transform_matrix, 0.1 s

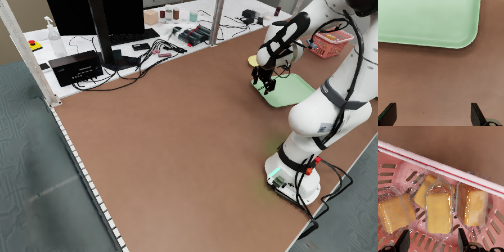R 449 -815 176, -6 15 -99, 19 -97 -16, 62. L 349 269 114, -4 -15 -99, -97 25 1, 89. Camera -44 1165 767, 47 -48 -75, -63 -77 10
right matrix: 0.979 0.192 -0.060 0.449 0.199 -0.969 0.147 -0.815 -0.030 -0.156 -0.987 0.176; gripper: 0.062
left matrix: -0.244 -0.969 -0.045 0.349 -0.958 0.248 -0.145 0.269 0.152 0.008 -0.988 0.114; gripper: 0.089

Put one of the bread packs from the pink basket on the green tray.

right matrix: 0.983 0.180 -0.035 0.458 0.183 -0.971 0.154 -0.817 -0.006 -0.158 -0.987 0.172
left matrix: -0.250 -0.967 -0.057 0.336 -0.939 0.256 -0.230 0.321 0.237 -0.004 -0.971 0.199
